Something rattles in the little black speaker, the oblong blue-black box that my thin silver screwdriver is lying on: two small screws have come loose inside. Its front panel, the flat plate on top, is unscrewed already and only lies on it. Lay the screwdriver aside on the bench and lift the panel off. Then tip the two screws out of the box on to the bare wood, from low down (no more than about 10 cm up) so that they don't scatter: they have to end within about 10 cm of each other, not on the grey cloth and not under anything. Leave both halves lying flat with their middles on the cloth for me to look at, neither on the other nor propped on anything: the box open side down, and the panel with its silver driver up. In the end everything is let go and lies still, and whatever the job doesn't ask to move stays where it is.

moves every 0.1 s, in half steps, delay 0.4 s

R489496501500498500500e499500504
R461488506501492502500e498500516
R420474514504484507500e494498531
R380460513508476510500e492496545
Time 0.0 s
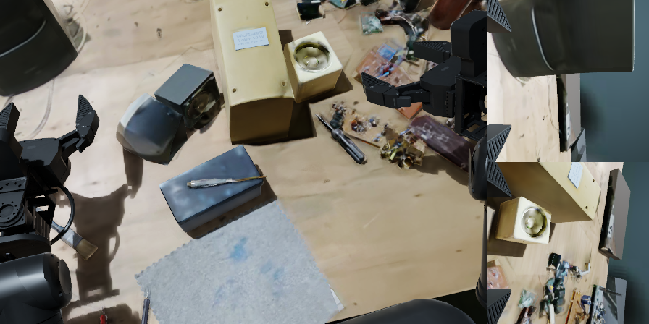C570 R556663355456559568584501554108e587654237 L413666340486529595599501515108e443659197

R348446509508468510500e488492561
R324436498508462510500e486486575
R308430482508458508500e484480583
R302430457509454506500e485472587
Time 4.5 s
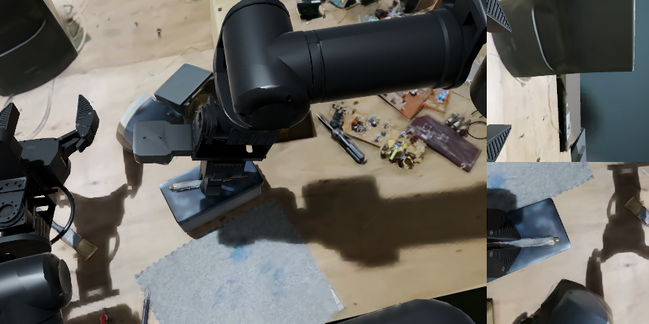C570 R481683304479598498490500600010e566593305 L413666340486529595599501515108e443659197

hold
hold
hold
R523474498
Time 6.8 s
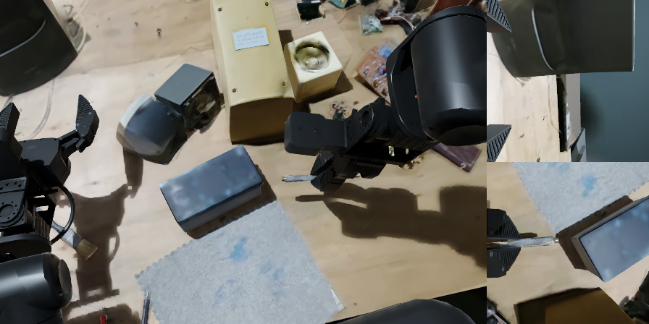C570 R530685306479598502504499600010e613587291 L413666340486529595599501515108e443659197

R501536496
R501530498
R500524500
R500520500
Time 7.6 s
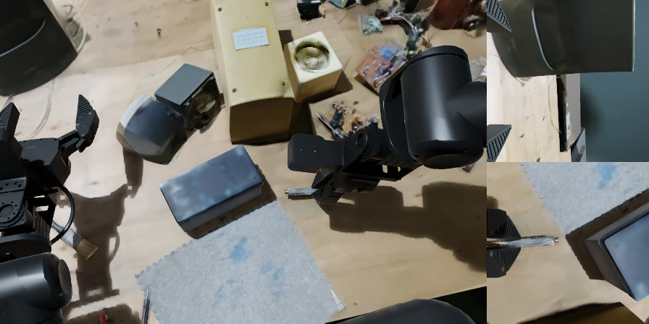C570 R533700305480598501504500600010e613593290 L413666340486529595599501515108e443659197

R500510500
R499504502
hold
hold
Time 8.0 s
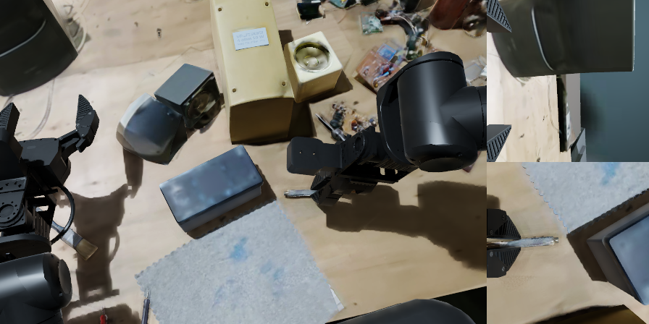C570 R533703305480598501504500600010e612594290 L413666340486529595599501515108e443659197

hold
R498500501500502500521
R500498500500502500521
R486454498500496500525
R473410499500492500515
R450388509504488501518
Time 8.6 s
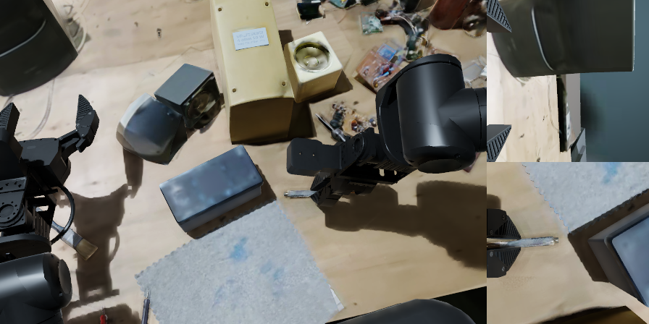C570 R533703305480598501505500600011e612594291 L413666340486529595599501515108e443659197

R442392509504486501513
R432422505504482501523
R430452506504480499518
R430470500502480499512
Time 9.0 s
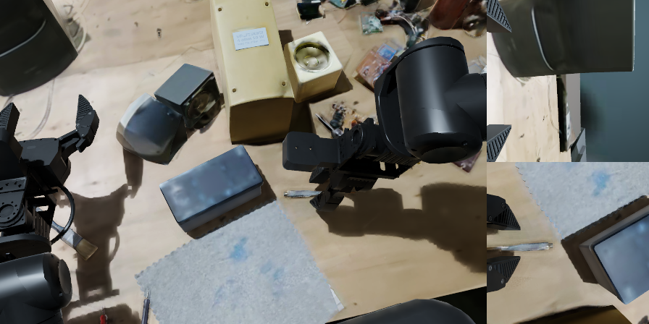C570 R530693304481598499502502600037e610591292 L413666340486529595599501515108e443659197

R456480501502488499505
R456492503502488499517
R440500500501484498516
R424500498501480498512
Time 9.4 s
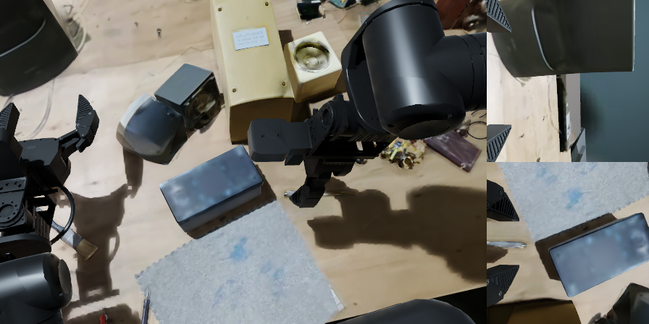C570 R517680304482598498489500599059e600585299 L413666340486529595599501515108e443659197

R452500500501488498505e444482514
R452500500502488499517e445480512
R442502501503484497516
R430502498501480498512
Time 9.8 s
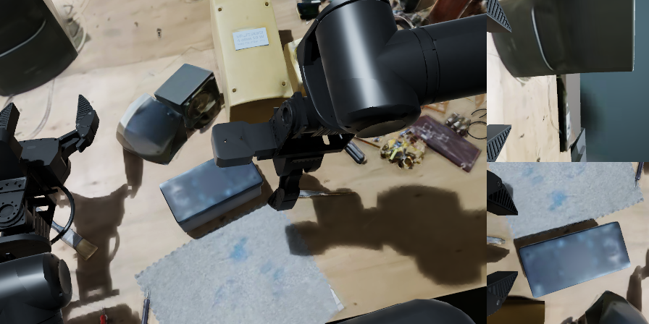C570 R505678303483598496478500598075e589584303 L413666340486529595599501515108e443659197

R452502500501486498505
R462502502502490499516
R463502500502490499515
R465500501501490498512
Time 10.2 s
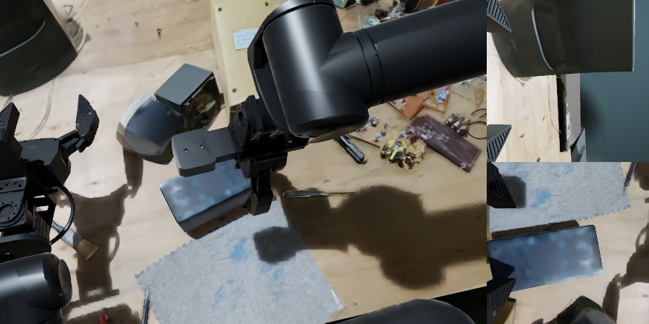C570 R494679303485599495468500595090e576581306 L413666340486529595599501515108e443659197

R471500500501492498506
R476500504
R481500501500496500500
R485500502500494500500
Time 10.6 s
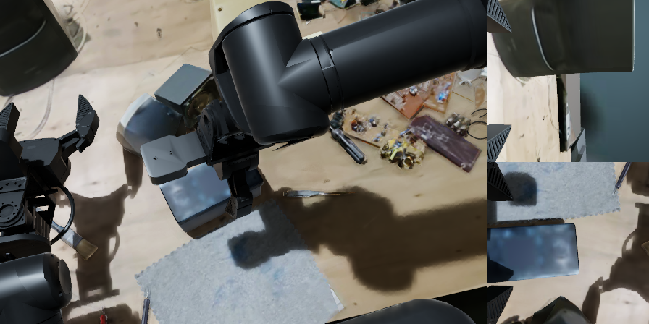C570 R486680302487599494460500592104e567580306 L413666340486529595599501515108e443659197

R487498503
R485498502502496499500
R483498502
R489500501
